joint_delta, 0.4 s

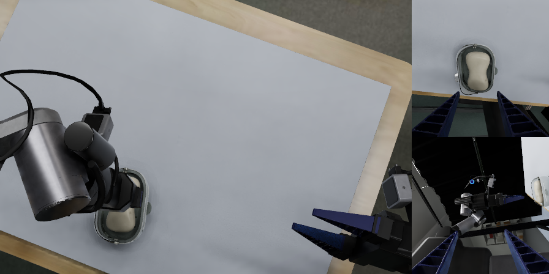R joints -28 -35 41 -42 -152 96 -119, 260 -84 256, 0 99 14, -25 14 -96, 76. L joints -3 48 -29 -126 42 86 29, 190 200 126, 2 -14 -99, 26 -95 14, 63. Camera 160 29 1125, 18 7 -98, 36 -93 0

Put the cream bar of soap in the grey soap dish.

R500500500500500500500501 L471504505454509567463507
